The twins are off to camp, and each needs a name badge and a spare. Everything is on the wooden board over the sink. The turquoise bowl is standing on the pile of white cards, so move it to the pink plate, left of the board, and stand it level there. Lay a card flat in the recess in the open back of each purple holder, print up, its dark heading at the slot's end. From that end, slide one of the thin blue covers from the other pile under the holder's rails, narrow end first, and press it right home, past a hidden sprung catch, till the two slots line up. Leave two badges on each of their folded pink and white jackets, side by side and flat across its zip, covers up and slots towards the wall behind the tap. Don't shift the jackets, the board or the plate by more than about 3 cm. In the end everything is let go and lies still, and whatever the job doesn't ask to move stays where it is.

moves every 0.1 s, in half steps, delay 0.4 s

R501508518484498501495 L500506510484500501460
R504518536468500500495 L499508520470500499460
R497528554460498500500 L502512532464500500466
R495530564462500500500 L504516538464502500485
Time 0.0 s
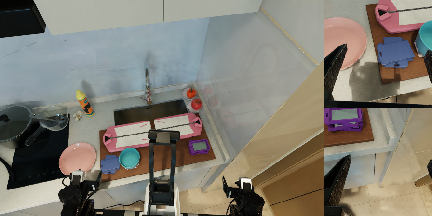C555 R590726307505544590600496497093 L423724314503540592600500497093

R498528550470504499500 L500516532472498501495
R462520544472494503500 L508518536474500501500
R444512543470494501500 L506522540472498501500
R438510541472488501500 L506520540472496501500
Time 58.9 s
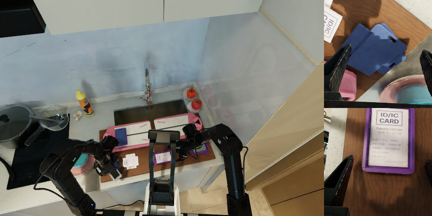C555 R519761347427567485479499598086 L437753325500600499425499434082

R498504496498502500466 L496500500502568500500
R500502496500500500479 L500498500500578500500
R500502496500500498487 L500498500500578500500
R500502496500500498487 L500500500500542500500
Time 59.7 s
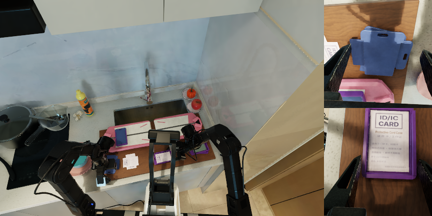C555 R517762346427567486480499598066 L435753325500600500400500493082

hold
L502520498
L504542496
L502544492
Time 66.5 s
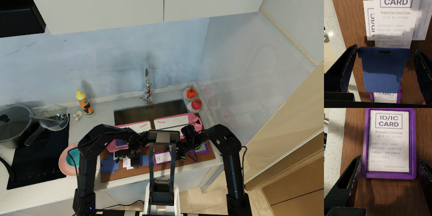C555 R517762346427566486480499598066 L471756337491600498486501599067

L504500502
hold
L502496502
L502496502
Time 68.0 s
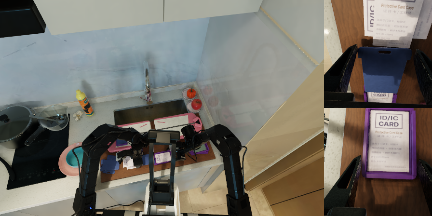C555 R517762346427566486480499598066 L473758338490599498479500598067

L526504503500500494490
L528506507502498492490
L536508508502500490490
L540508508502500490490
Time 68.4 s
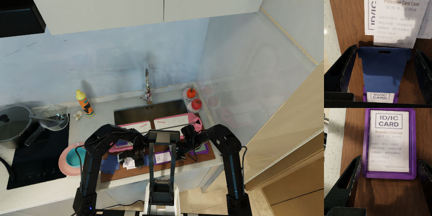C555 R517762346427566486480499598066 L475760337490599498480500598067

L547508510502500492490
L553508511502500492490
L553506513502500494490
L549506512
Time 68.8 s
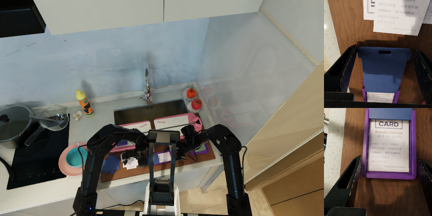C555 R517762346427566486480499598066 L482761339495600499479500598067

L532504508
L528504507
L524504507
L526502507
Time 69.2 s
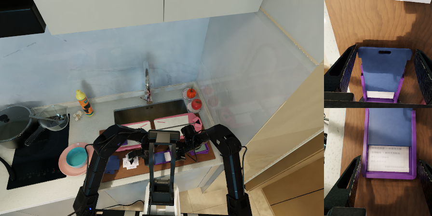C555 R517762346427566486480499598066 L490762341498600499479500598067

L526502507
L522502507
L518502505
L520502505
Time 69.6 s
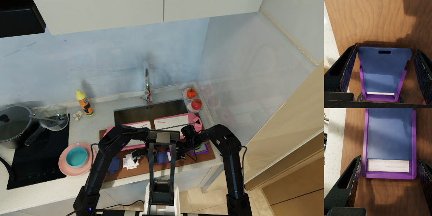C555 R517762346427566486480499598066 L494762342497600499479500598067

L516502503
L512500503
L506496504
L504494502
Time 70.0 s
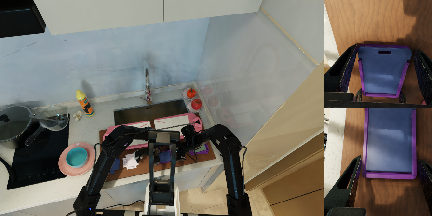C555 R517762346427566486480499598066 L496762342497600499479500598067

L504494502
L506496502
L506496502
L506496502
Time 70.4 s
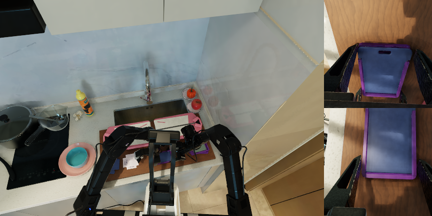C555 R517762346427566486480499598066 L496762342497600499479500598067

L504498502
L504498500
L504498500
L504498502
L504498502
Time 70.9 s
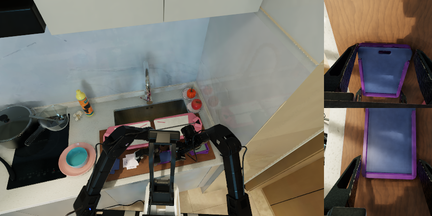C555 R517762346427566486480499598066 L496762342497600499479500598067

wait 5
R502500500500500498521
R502500500500500498521
R496494502500500504514 L496500500
R496492504 L486506497
R496492504 L488506497
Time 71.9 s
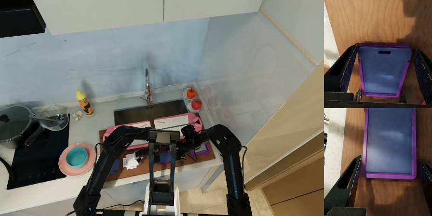C555 R518763346428568486480500598078 L498761343499600500479500598067

R498492504 L492504498
R498494504 L494504498
R517480511 L496502500
R533466514
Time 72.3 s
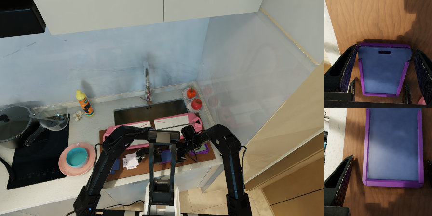C555 R518763345428568485480500598086 L499761343500600500479500598067

R551456520506500492500 L500492502
R557452525509500482500 L502482502500500498490
R559456525509500474500 L500474502500516500490
R561460525511498469500 L494468500500532502490
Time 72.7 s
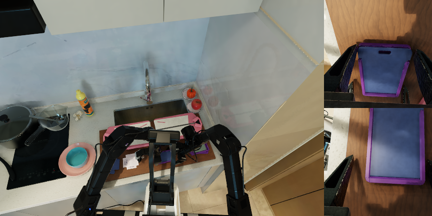C555 R521760345429568483478501598086 L498761342499600500479500598067

R563464527510498467500 L488460503502536502490
R564468531510498467500 L484454505502536502490
R566478533510498467500 L475450519502536504490
R566486533508498468500 L467450530502534504490
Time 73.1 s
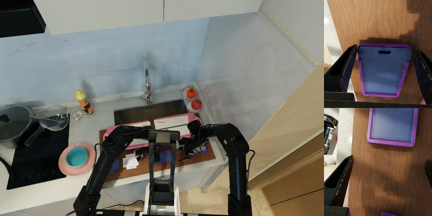C555 R534753349444582486477500597086 L496757342497600499493501600067

R562490533508498468500 L464466546502532504490
R558492533510498467500 L463480556502532504490
R547492528511498469500 L465492562502532504490
R539496522511498469500 L467498562502534504490
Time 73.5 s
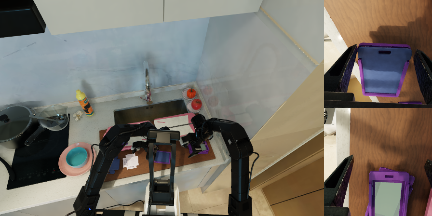C555 R547750354466593490474501597086 L490749346493600500521501598067

R531496517510496467500 L467500562502534504490
R525498515508498468500 L467502560502532506490
R506498508505498484500 L469502562504532506490
L469502562504534504490
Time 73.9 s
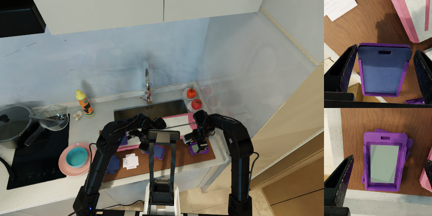C555 R558749359489599498473499596086 L483746358492600504546500589067

L469504560502534504490
L469502560502532502490
L469504562504532502490
L467504562504534502490
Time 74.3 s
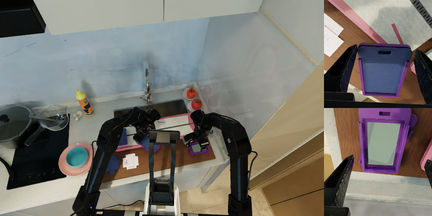C555 R560749360500600500472500596086 L477746370490599509568500573067

L471506557504534502490
L473508553504532502490
L478512545504534502490
L480514541504534502490
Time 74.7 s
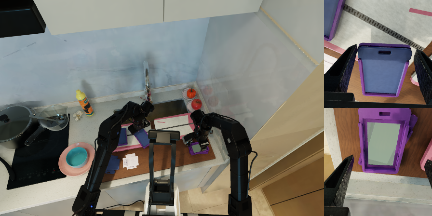C555 R560749360500600500472500596086 L470746382491599514585500553067

L487516529506530500490
L491516522506526498490
L494518502498514498490
L498514498496502498490
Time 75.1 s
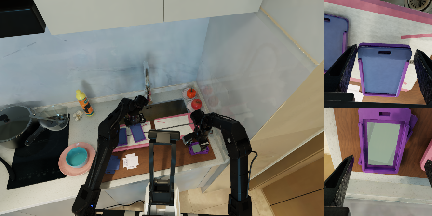C555 R560749360500600500472499596086 L465748391493598519596501529067

L504516496
L504518496496500498490
L502514496
L502514498496500498490
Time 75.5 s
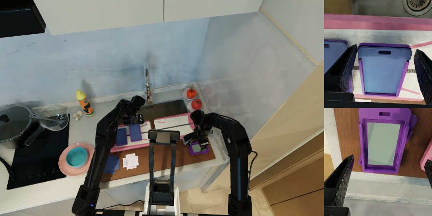C555 R559749360500600500472499596086 L464752392495598519598501520067

L502518496494500498490
L502524494492500498490
L504522494494500498490
L504518494496500500514
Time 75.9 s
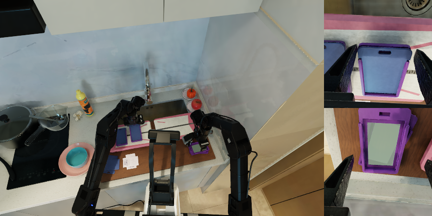C555 R559749360500600500472499596086 L464753392497598518598500521067

L504512496496500500512
L504506498498500500508
L504504500
hold
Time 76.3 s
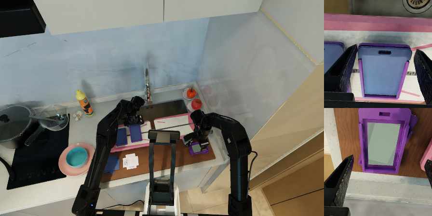C555 R559749360500600500472499596086 L464755391497599515598500521069

hold
hold
hold
hold
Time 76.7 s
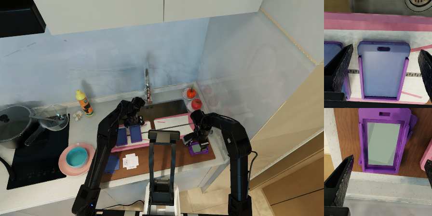C555 R559749360500600500472499596086 L464756391497599515598500521077

hold
R516508495 L502480496
R530514493 L502460494500498500500
R528518491 L502460468498486498500
R520516495 L499472444498476498500
R510512498 L493476438496482500500
R510518498 L491474436498484498493
R510528500 L491480434500478496493
R510530498 L491486430498480498500
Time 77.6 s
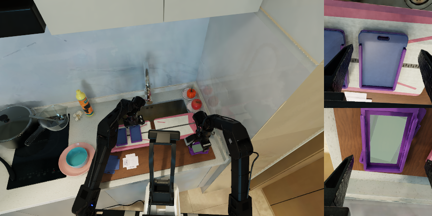C555 R563752360500600501471499596086 L465752383495599510595501532077

R508528494 L491486430498480498500
R504524494 L491488428498478496500
R502522494 L491490430498482498500
R502518496 L493490430498482496500
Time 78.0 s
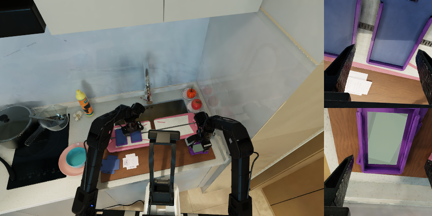C555 R564755361500600503472498596086 L463751371495600507588501547071

R504516494 L494492426498478496500
R504514496 L493492430496480496500
R504510496496500500467 L493496430496478494500
R502508496496500500467 L493502428498474494500
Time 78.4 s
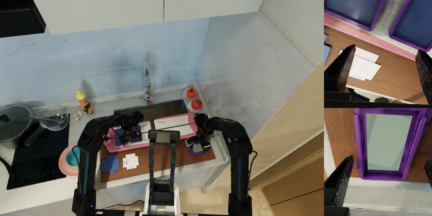C555 R564758361500600502472498596086 L462750359496600505581501559071

R502506496498500500480 L495502446498484496500
R502506496498500500487 L496508464498482496500
R502504496498500500487 L497518474498470494500
R492486496498500500487 L495514480498438496500
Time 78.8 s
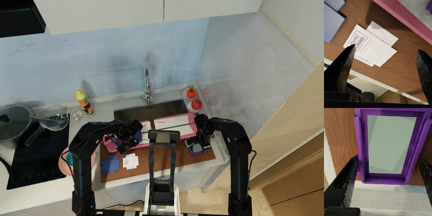C555 R565759360500600502472499596067 L460751343497600500568502573071

R482466493500502500490 L496504492500408498500
R455468490 L498498502502408500500
R433478483502500502490 L498498500500418500500
R437488483 L500498500500440500500
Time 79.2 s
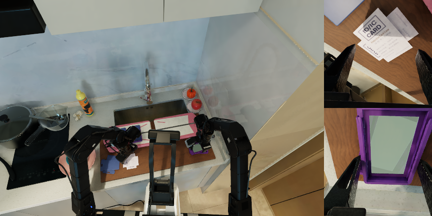C555 R564759360501600500472500596067 L460754338500600499537501593071

R439492481500500500490 L498498500500474500500
R433496481
R429500479
R431500479
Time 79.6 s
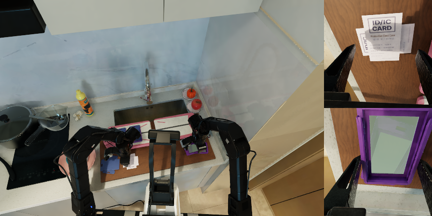C555 R554755357500600501474499597067 L460754339500600499485501599071

R429498479500500500490
R431498479
R431500479500500500490
R429500479
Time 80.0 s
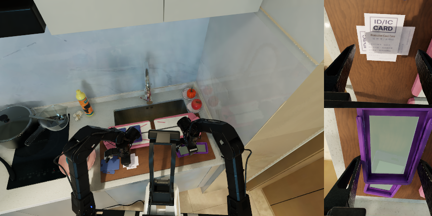C555 R543755353500600501475500597067 L460754339500600499484501599071

R431500479
R439502483500500502490
R451504486
R461506490
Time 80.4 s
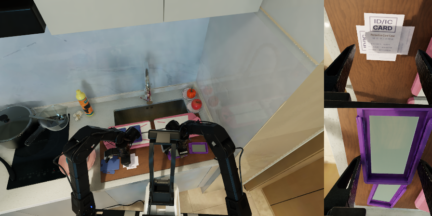C555 R529755350500600500477500597067 L460753339500600500484500599071

R469506489502500500490
R478504493
R484506495
R488508499
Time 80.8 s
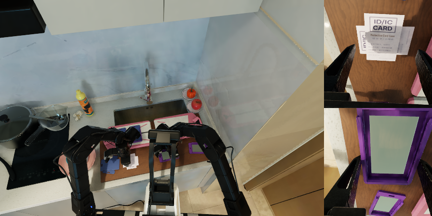C555 R519756347499600500477500597066 L460753339500600500484500599071

R490512498500502498490
R490512498
R490512496
R492508496
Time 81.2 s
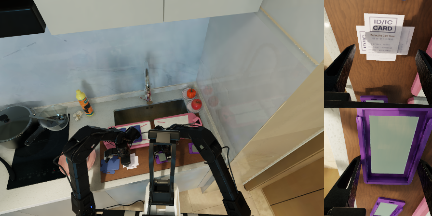C555 R516758345500600500477500597066 L460753339500600500484500599071

R494504498
hold
hold
hold
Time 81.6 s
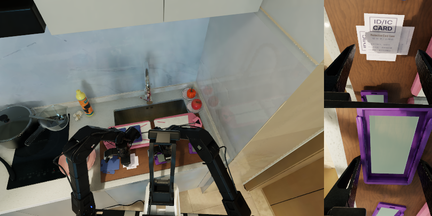C555 R515760345501600500478500598066 L460753339500600500484500599071

R498502500502504502490 L500524498
R500506500500508502490 L500548496500504500500
R504512498 L500548492
R504514500 L498538490
R502512500 L500524496
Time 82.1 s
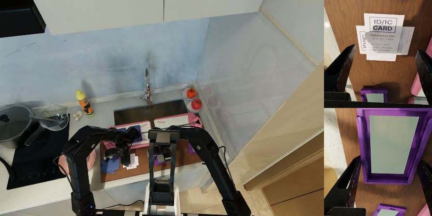C555 R514760345500600501479499598066 L460754339501600501483500599071

R502510498 L500520498
R504508498500500498521 L502516498
R504504500500500498521 L500514498
R504504500498500500514 L502508498
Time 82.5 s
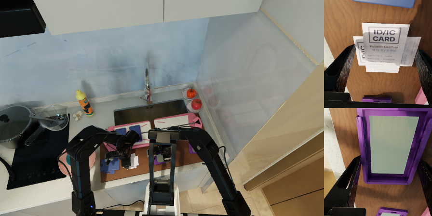C555 R513762345499600501481499598066 L460761338500600501485500599071

R504504498 L502504498
R512498501497500512500 L502502498498502500471
R516490505495500528500 L502502498498502500471
R531482511496502532500 L502504500500502500483
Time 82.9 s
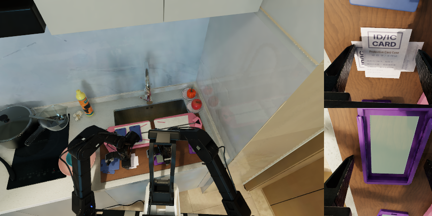C555 R513762345499600501481499598086 L460763338500600500485500599071

R539480512496502532500 L502504500500500500490
R542482508494500532500 L506482500500500500490
R549480510493500530500 L510460502500500500490
R551480512495502528500 L538454508
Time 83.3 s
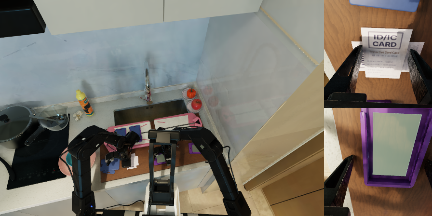C555 R515762345484599498480499598086 L460763338501600500485500599052

R551480512495502528500 L561456515504498500490
R538484508497502518500 L555470511
R534486508497504516500 L556488507
R530484507495500522500 L565494511500498500490
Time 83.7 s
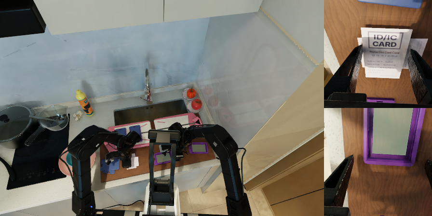C555 R523759347462592492479499598086 L462759337499600498485502599052

R532486506495500520500 L571496509
R532490508495502520500 L571498511
R528490503493500522500 L572500508
R528492501493502518500 L569502509
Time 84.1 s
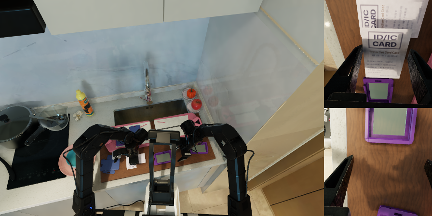C555 R530756349447584489478499598086 L476754340500600500483500599052

R524492503495502518500 L569504509500500500490
R520490503495500522500 L569504509
R518492505495500520500 L567504509500498500490
R512498503496502510500 L540504504
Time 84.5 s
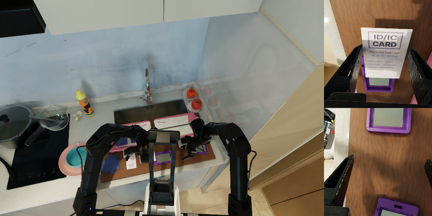C555 R535754350435575486478499598086 L489754342501600500483501599052

R506500502 L530506505
L530502505
L534502504
L528502503
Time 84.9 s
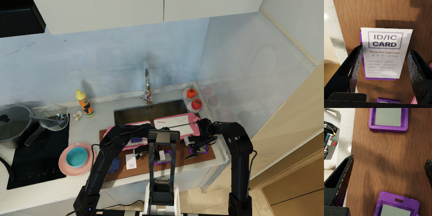C555 R537752350428567485478499598086 L499755343501600499482501598052

L520502503
L512500501
L508504502502498500490
L506508502
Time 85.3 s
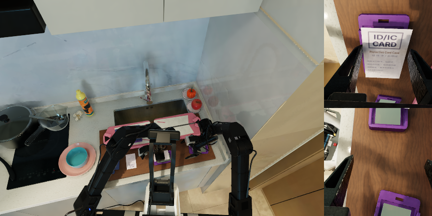C555 R538752350427567485479499598086 L504755344501600499482501598052

L506510504
L508510504
L506508506
L504502506
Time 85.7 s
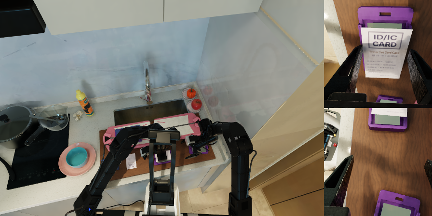C555 R538752350427567485479499598086 L506757344500600499482501598052

L500498504
L500496504
L500494504
L500494504
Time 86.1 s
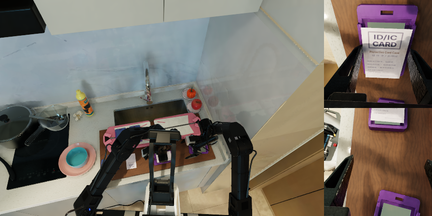C555 R538752350427567485479499598086 L507759344500600499482501598052

L500496502
L500496502
hold
L498502500500496500490
L494506500
L494508500
L494508500
L496504500
hold
